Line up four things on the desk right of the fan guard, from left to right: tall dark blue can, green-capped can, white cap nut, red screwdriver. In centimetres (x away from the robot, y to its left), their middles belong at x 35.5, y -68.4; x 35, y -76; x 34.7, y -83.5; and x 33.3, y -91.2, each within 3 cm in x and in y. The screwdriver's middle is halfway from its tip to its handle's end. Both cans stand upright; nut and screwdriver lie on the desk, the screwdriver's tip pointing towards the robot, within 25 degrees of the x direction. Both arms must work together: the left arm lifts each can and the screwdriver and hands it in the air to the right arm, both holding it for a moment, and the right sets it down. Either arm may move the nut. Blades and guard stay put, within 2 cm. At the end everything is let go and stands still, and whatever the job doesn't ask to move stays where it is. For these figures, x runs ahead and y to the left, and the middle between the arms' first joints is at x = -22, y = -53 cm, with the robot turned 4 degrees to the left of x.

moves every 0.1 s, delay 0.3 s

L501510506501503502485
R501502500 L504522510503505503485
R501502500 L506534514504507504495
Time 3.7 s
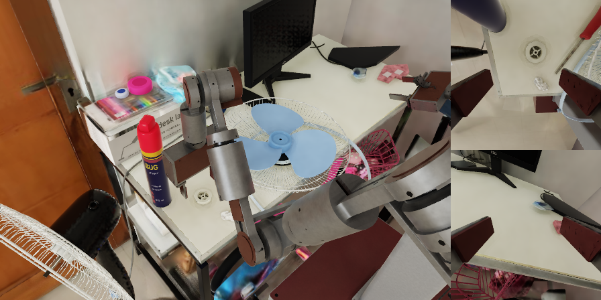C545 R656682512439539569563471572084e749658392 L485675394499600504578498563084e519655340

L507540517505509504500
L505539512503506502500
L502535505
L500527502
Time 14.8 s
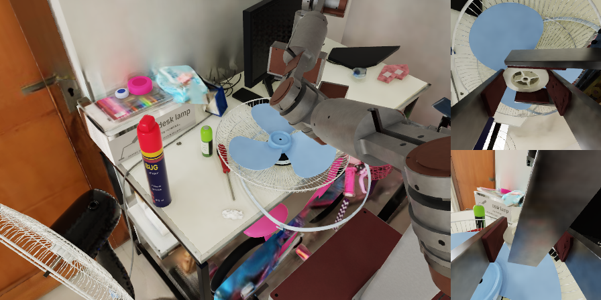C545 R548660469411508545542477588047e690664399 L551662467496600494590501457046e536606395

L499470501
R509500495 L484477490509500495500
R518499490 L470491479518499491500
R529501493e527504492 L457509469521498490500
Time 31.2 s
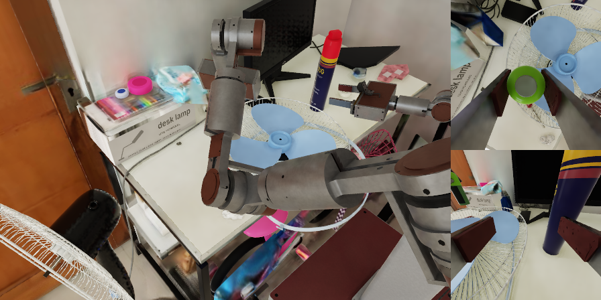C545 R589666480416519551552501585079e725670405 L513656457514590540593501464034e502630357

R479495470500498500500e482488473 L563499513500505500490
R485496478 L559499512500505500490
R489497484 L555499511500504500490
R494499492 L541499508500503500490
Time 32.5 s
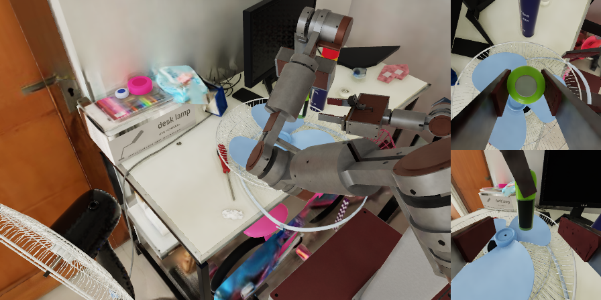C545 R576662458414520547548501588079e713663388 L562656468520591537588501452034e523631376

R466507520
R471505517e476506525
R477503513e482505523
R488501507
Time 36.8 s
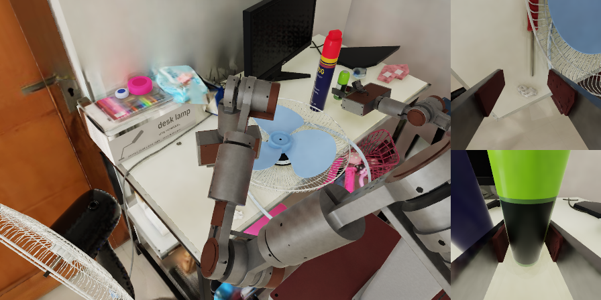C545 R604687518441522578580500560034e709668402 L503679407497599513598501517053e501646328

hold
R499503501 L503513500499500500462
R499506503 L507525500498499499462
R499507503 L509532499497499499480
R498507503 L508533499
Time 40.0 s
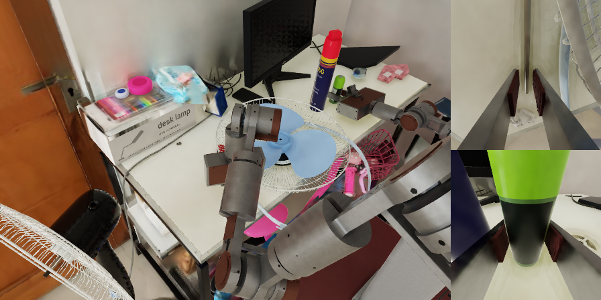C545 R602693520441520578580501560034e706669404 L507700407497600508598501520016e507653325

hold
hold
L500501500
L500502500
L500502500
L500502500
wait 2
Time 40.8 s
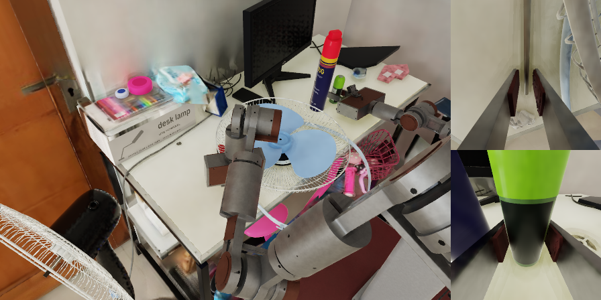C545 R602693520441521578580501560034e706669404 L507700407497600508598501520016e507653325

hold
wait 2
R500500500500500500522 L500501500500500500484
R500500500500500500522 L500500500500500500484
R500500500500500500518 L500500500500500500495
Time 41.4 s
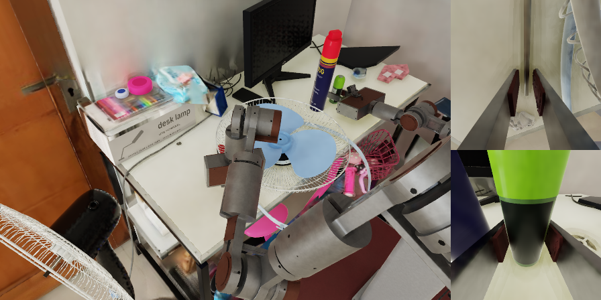C545 R602693520441521578580501560034e706669404 L507701407497600508598501520016e507653325

L500500500500500500495
L500500500500500500495
hold
R509494488 L488499498
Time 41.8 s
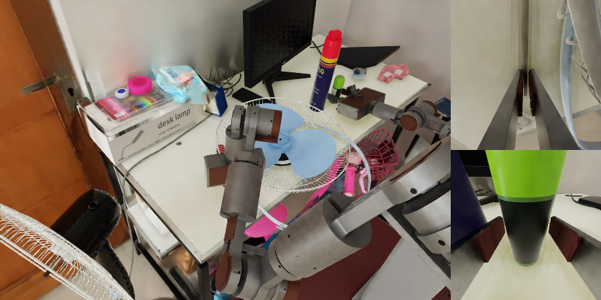C545 R602693520441521578580501560055e707668403 L507701407498600508598501520006e507653325

R517488476 L476498496
R500500500 L500500500500500500495
R500500500 L500500500
R504494495
R503500495 L493500498
L496502498
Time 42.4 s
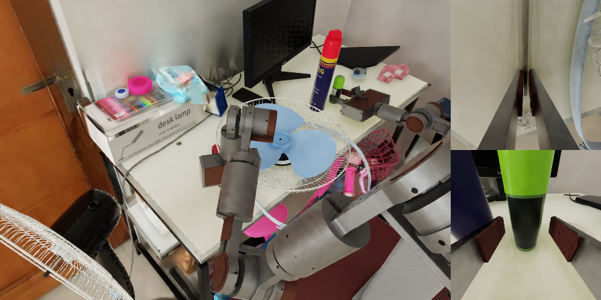C545 R605690518442520579580501559055e709668400 L507701408499600509598499518005e506652324

Le502501500
L502500500
hold
hold
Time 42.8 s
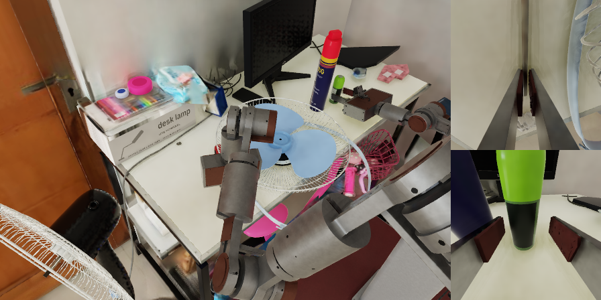C545 R606691516442521578580501559055e710667399 L505701407498600509598500519005e506652324

hold
R507495490 L490497498
R514490480 L480495497
R514483472494501496500 L475493496
R511475469488502492500 L474492495
R504471472483504489500 L481478497
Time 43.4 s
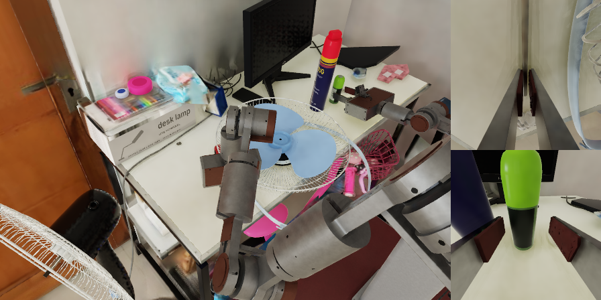C545 R608688514442521579580500559055e710666396 L504700406498600509598500519005e505652324

R499471476480505488500 L489464499
R496470480481504490500e450492503 L495457501
R496473483482504491500e465509532 L499454501
R498479489488503492500 L500462501
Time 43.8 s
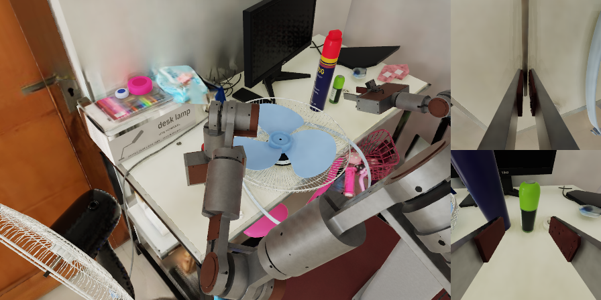C545 R612677501451547573583500556055e702660386 L494691405498600508598500519005e500647324

R498483493492502495500 L500471501
R499492496496501498500e491505518 L500485501
R499496500e501505510 L500495501
Le503503502
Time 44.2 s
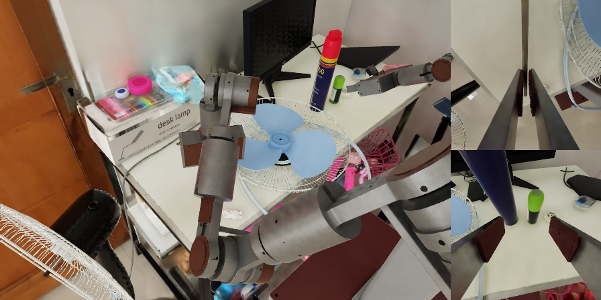C545 R611669496460565565585501552055e688660391 L494677404498600508598501519005e496642328

Le504503502
hold
hold
hold
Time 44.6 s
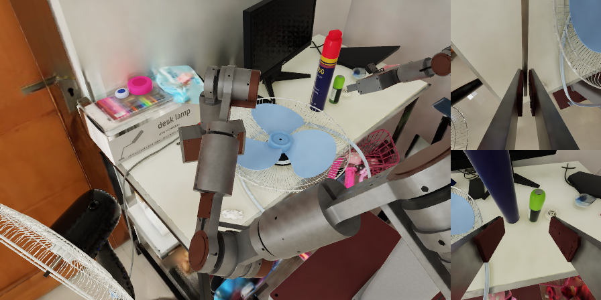C545 R610668495461566563585501552055e686661395 L494674405498600508598500520005e496641330

R494495495497502498500 L513495507501501500495
R489489490495504497500 L526490514502502500495
R481481487493506497500e471504543 L539487521504502500495
R477477485491508496500e462501558 L546485525504502501495
R473473485491509495500 L551487527504503501495
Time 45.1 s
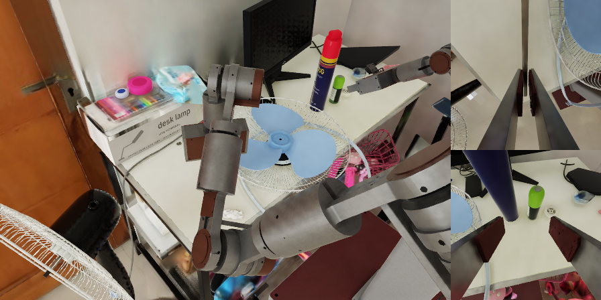C545 R609666493465570562587501549055e680660400 L499673407498600510598500518005e499642334

R470471484490509495500 L552488527505503501495
R468471485489509496500e449472570 L552490526505503500495
R467471487489510496500e452464568 L552492525505503500495
R466472489489510496500 L553495524504503501495e536507528
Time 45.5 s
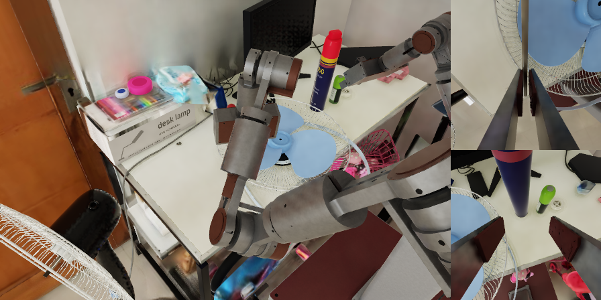C545 R600659486476580555592501538055e665658418 L517668417497599515599500516005e506644344

R465473489488509497500 L554496524504503501495e539507527
R464474490488509498500e465450544 L555497524504503500495
R465475492488509498500 L554498524505503500495
R469478494490508499500 L552498523505503500495
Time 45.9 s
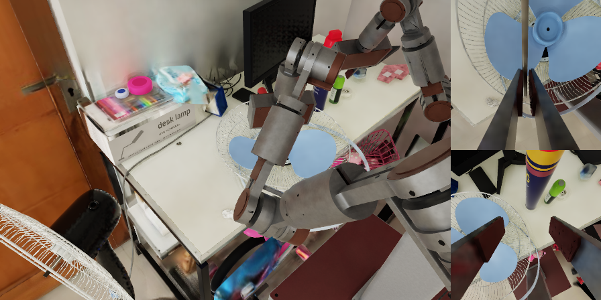C545 R585647478491591540598500522055e644640443 L541664430496597522599501511005e520646358

R472481495492507500500 L550498522504503500495
R479486497494504500500 L538498517503502500495
R485490498495503500500 L528498512e523501510
R492495499497502500500 L514499506e515502504
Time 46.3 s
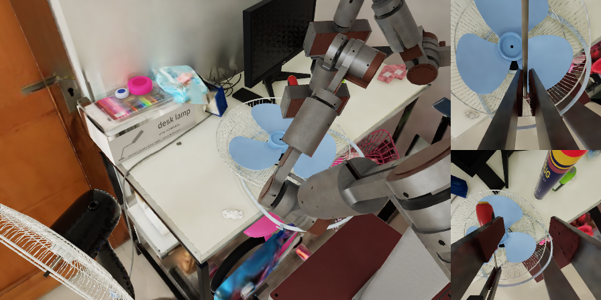C545 R572639475497596526600500508055e633623455 L562664440497596529600501507005e532646367

R497498500 L505499502
hold
hold
R500512506501499500500
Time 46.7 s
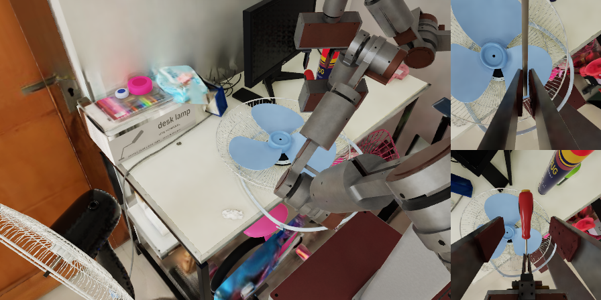C545 R568636474498597522600501506055e630616459 L570663444497595530600501507005e539646371

R499524513
R499533514
R499536513501500500500
R500530510
R501523507
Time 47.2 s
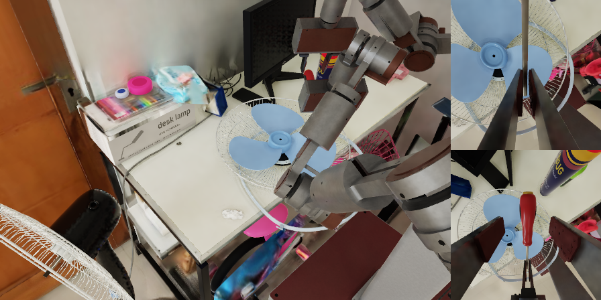C545 R567644478497597523600501506055e632620459 L570663444497595530600501507005e539646371

R500512503
R500504501
hold
hold
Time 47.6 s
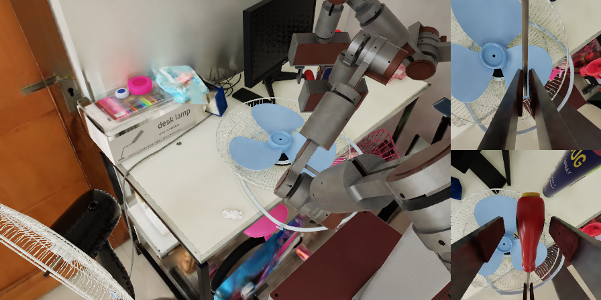C545 R566653480497597523600501507055e635625459 L570663444497595530600501507005e539646371

R501499502500500500460
R502499504500500500460
R502499503500500500463
R501500500500500500474
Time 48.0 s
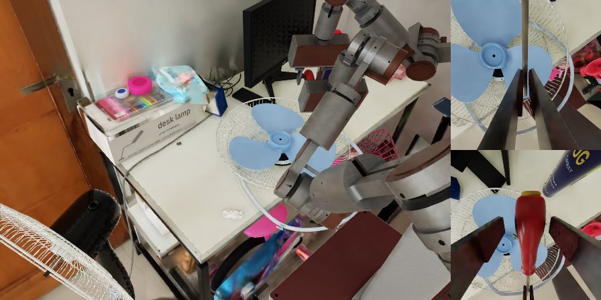C545 R567654481497597523600501507038e635626460 L570663444497595530600501507005e539646371

R500500500500499499474
R500500500500499500474
hold
hold
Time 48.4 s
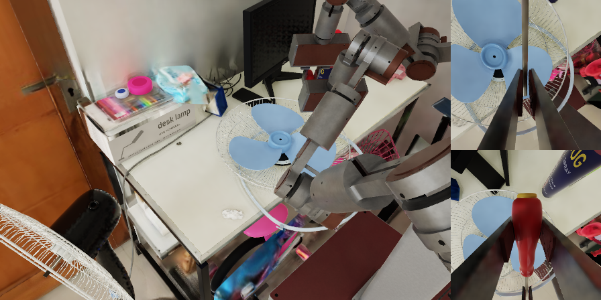C545 R567654481498597523600501506027e636626460 L570663444497595531600501507005e539646371

hold
hold
L500500500501500500529
L500500500501500500529
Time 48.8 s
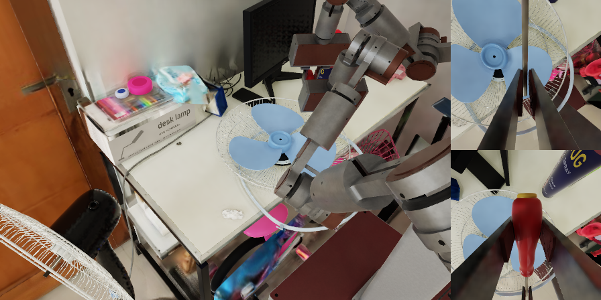C545 R567654481497597523600501506027e636626460 L570663444497595531600501507005e539646371

L500490496500500500518
L499480493
R515503499500497500490 L486476491498501500500
R529506498500493500490 L474476488496500500500
R545513501499489499490e533533518 L462485488495500500500
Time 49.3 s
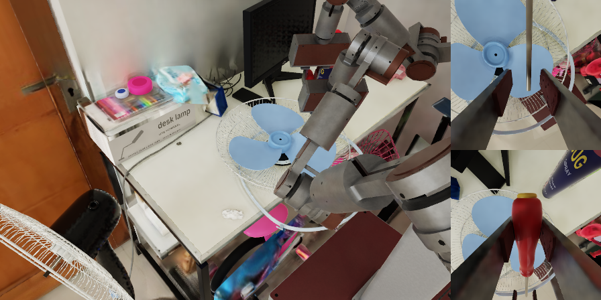C545 R567654481497597523600501508027e637627461 L569661442497595530600501507033e538645371

R555516504498486499490e542537523 L454494489494500499500
R559519511498485499490 L456497491494499500500e462487493
R559520516497485499490 L462497492495499500500e463485493
R556521524497486498490 L471497495497500500500
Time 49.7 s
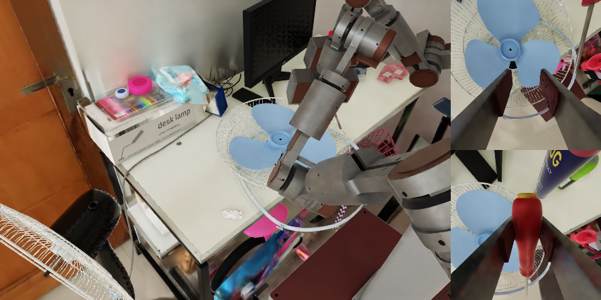C545 R584657482493597522597501523027e648638467 L555653436498597523600500506033e532640372

R553521530497487498490 L480499496498500500500
R548522537496489498490 L491500498
R545522542496490498490 L497500500e487492498
R538523548496491498490 Le487492499
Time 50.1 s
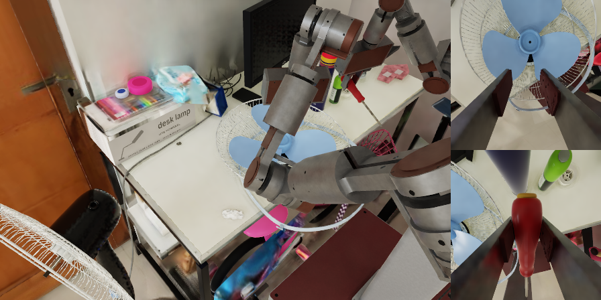C545 R604664490492598517591500542027e666648476 L543652434498598518600500507033e521637370

R532525551496491498490
R523526554497492498490
R517526556497494497490
R510527557497495497490
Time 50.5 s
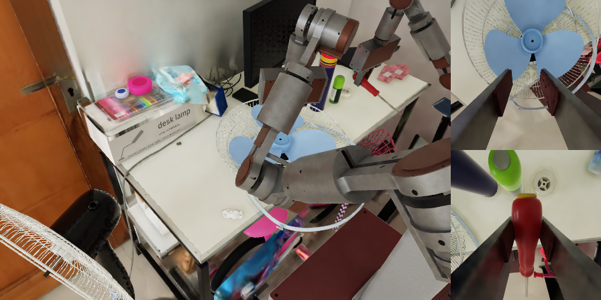C545 R620674509492599510582500557027e684652487 L542652433498598518600500506033e518635369

R503525558497496498490 Le494496500
R498525551497497498490e490484514 Le494495500
R495524545498498499490e484484511
R495520526
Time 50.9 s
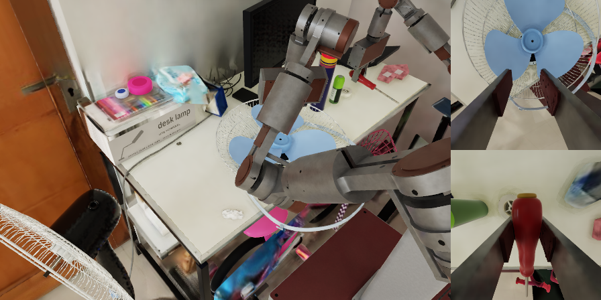C545 R626687536496600504576500566027e691648496 L542652433499598518600500506033e517634369

R498517510
R499514502
R500510500
R499507500
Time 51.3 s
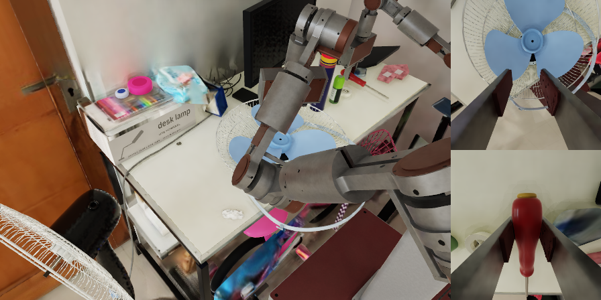C545 R624695548497600503575501567027e689643499 L542652433498598518600500506033e516634368

R499506500
R500503499
hold
hold
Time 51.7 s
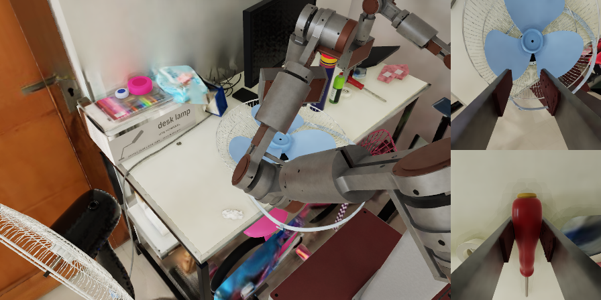C545 R624699549496600502574501567027e689644499 L542652433498598518600500506033e516634368

hold
R500500500500499499518
R500500500500499499518
R500489499501500501515
R501478497502500502500
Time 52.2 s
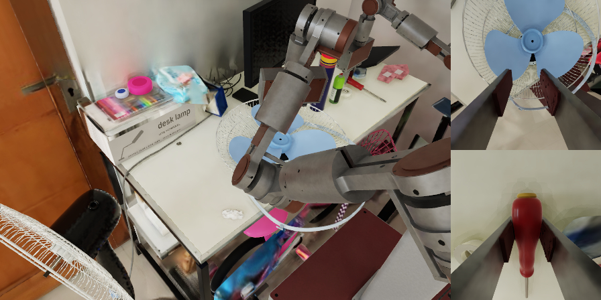C545 R624700548497600502574501567029e689644499 L542652433498598518600500506033e516634368

R505467491503500503500
R510459487503500503500
R512462485503500503500
R512467484503500503500
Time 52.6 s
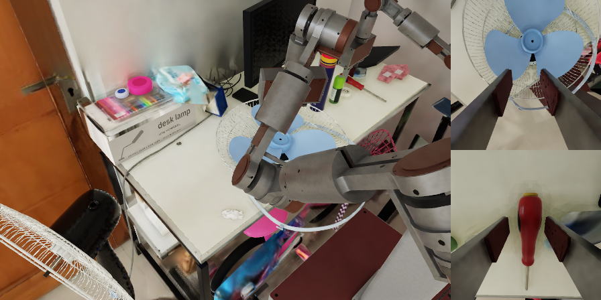C545 R624693547495600505573500568044e690644499 L542652433498598518600500506033e516634368

R510476487503500502500
R507483491e501503497
R503492495e498502497
R501498499
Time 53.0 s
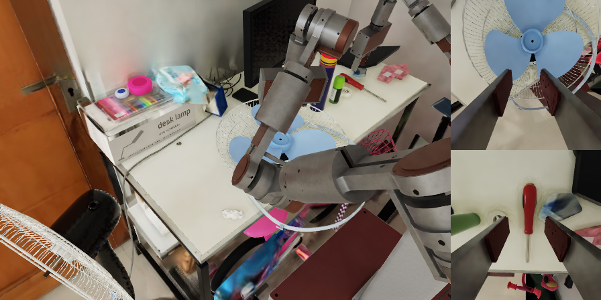C545 R629677540490599510573500568044e694646499 L542652433498598518600500506033e516634368

hold
hold
hold
hold
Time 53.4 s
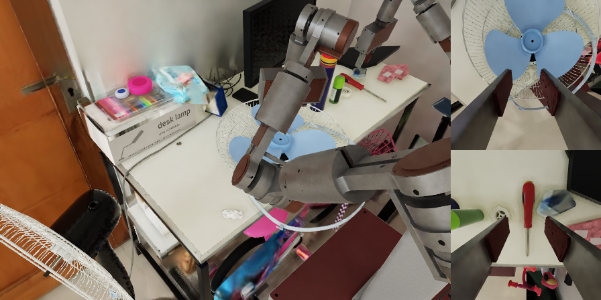C545 R630674540490599510574501567044e695646499 L542652433498598518600500506033e516634368

hold
hold
hold
hold
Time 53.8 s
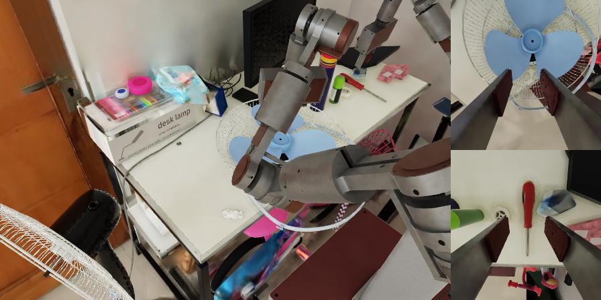C545 R630674540490599510574501567044e695646499 L542652433498598518600500506033e516634368

hold
hold
hold
hold
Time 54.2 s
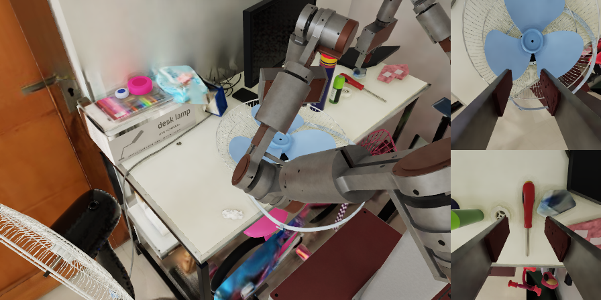C545 R630674540490599510574501567044e695646499 L542652433498598518600500506033e516634368

done
